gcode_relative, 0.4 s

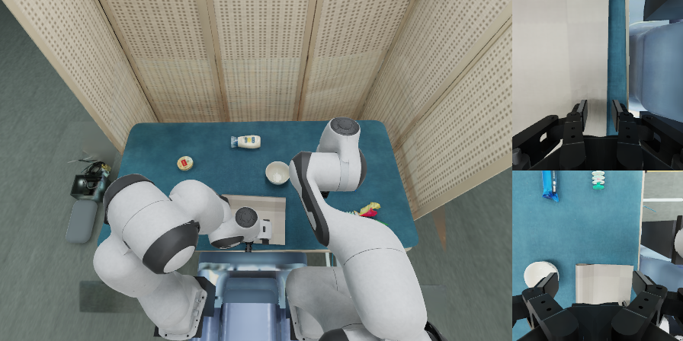R 337 -245 332, 3 0 -100, -100 -1 -3, 85. L 216 -3 38, 6 0 -100, -100 3 -6, 30. Camera -92 -49 1166, 50 2 -87, 3 -100 -1

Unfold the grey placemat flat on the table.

T2 G91 G1 X-0.3 Y0.1 Z-7.8 A0.0 B0.0 C0.0 S30.4
